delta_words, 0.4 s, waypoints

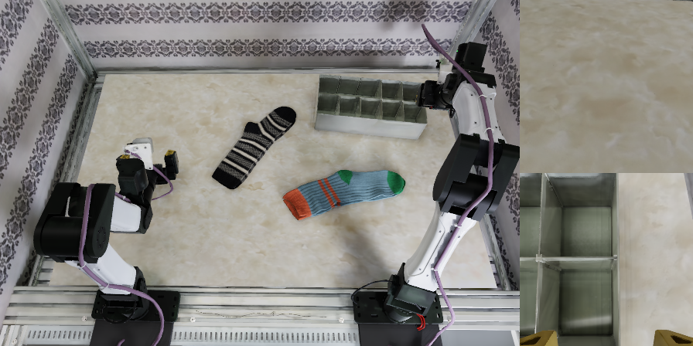R 444 810 677, 7 82 56, 99 1 -14, 41. L -310 885 558, -6 35 93, 100 0 7, 93. Camera 966, -2 87 49, 100 2 0

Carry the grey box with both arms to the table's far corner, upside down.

R right 5 down 5 near 6 tipnear 2 close 1
